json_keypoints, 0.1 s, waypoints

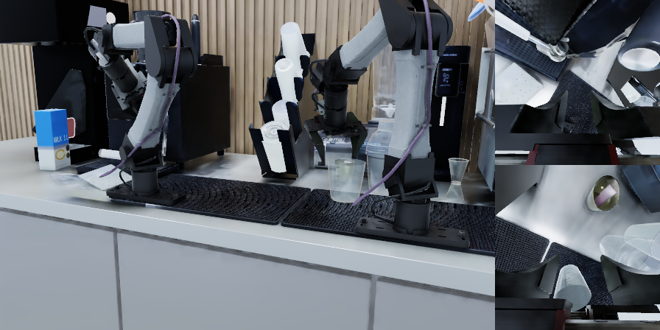R 284 -109 102, 51 10 -86, 50 -84 20, 86. L 172 422 205, 76 6 -65, 50 -70 51, 47. Camera -831 -329 306, 90 39 -21, 40 -92 0
{"right": {"points": [222.9, -121.1, 204.6, 257.4, -64.4, 91.4, 310.1, -154.0, 112.3]}, "left": {"points": [81.4, 415.4, 282.8, 188.7, 399.0, 221.8, 155.7, 445.7, 187.5]}}

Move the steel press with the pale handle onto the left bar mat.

{"right": {"points": [227.9, -110.1, 209.9, 286.7, -45.0, 112.1, 326.3, -142.9, 129.3]}, "left": {"points": [80.7, 429.7, 271.0, 191.6, 408.6, 218.7, 163.0, 454.2, 180.9]}}
